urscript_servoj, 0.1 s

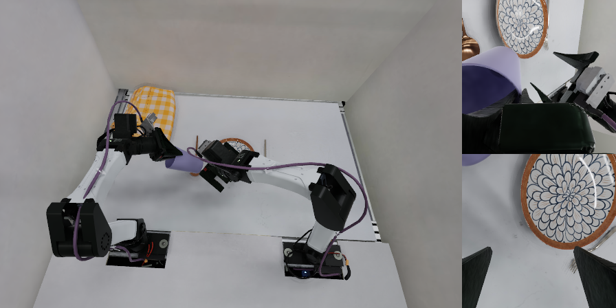R joints 59 100 75 -33 19 -2, 251 16 111, 51 27 -81, 76 -59 28, 95. L joints 3 68 50 -32 45 -30, 277 189 187, 49 -68 -55, 4 -61 79, 5. Camera -174 -11 914, 53 1 -85, 6 -100 2
servoj([1.0373, 1.7401, 1.3021, -0.5823, 0.3256, -0.0435]) # right
rq_move(2) # right
servoj([0.0576, 1.1953, 0.8744, -0.5503, 0.7864, -0.5278]) # left
rq_move(240) # left

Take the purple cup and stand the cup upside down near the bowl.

servoj([0.9353, 1.6524, 1.2362, -0.4846, 0.0789, 0.0459]) # right
rq_move(3) # right
servoj([0.0638, 1.1290, 0.6902, -0.1328, 0.9686, -0.8716]) # left
rq_move(255) # left
